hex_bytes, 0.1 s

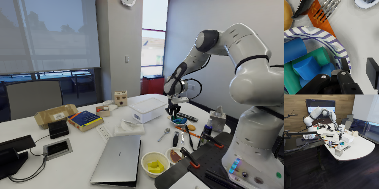R 275 562 1002, 12 98 -13, -93 6 -36, 28. Camera 657, 1 35 94, 100 -3 0

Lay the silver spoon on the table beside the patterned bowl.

8718788137B37F8977AE4
